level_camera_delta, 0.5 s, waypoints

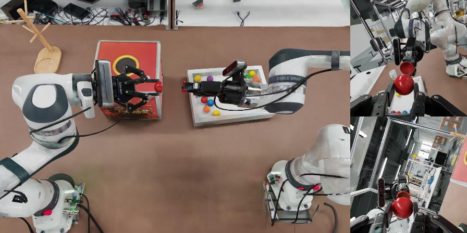R 47 566 334, -99 -14 4, -12 94 33, 35. L -51 555 325, 95 25 20, 10 36 -93, 34. Camera 1027, 2 92 38, 100 -2 0

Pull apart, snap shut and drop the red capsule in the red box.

R495499494501498500465 L500498497499500500466
